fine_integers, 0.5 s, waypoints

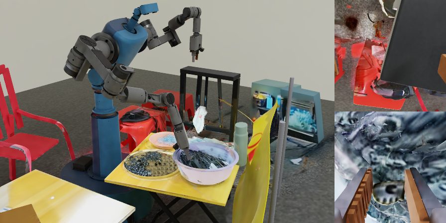R 466 -251 104, 34 -2 -94, -33 93 -14, 21. L 276 490 410, -2 -1 -100, 1 -100 1, 68. Camera 905 -1736 895, -32 88 -34, 94 35 0
46559,-25083,10393,-5124,27530,-1178,2118,27585,49026,41023,31287,124,-342,6800

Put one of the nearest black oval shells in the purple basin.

46782,-24652,9605,-5155,27531,-1164,1964,27565,49014,41010,31283,120,-356,6800
